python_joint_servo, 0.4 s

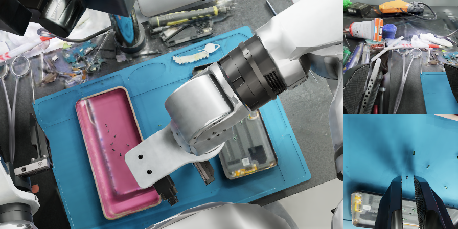R joints -78 -38 89 -23 73 74 -6, 172 -75 13, 0 0 -100, 100 6 0, 11. L joints 8 7 0 -35 -5 38 -9, 292 134 84, 92 -17 -36, -17 -99 3, 82. Camera 97 -2 745, 17 -9 -98, -46 -89 0
right.servo_j([-1.366, -0.657, 1.556, -0.402, 1.275, 1.300, -0.110])
right.gripper.move(0.011)
left.servo_j([0.142, 0.130, 0.004, -0.618, -0.094, 0.662, -0.155])
left.gripper.move(0.082)

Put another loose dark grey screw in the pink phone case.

right.servo_j([-1.385, -0.650, 1.601, -0.383, 1.276, 1.257, -0.108])
right.gripper.move(0.002)
